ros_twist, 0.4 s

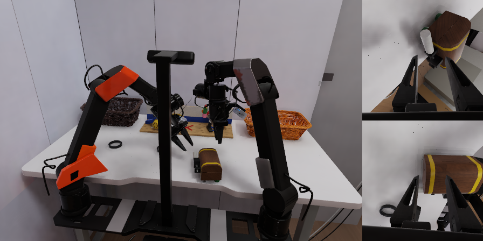R 198 -149 115, -12 -9 -99, -97 -20 14, 35. L 204 -35 72, -31 -67 -68, -8 -69 72, 36. Camera -556 -117 520, 90 13 -41, 14 -99 1

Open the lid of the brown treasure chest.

right_twist: {linear: {x: -0.067, y: 0.100, z: -0.034}, angular: {x: -0.23, y: -0.15, z: -0.08}}
right_gripper: {position: 0.035}
left_twist: {linear: {x: 0.030, y: -0.001, z: -0.009}, angular: {x: 0.01, y: 0.36, z: 0.12}}
left_gripper: {position: 0.037}
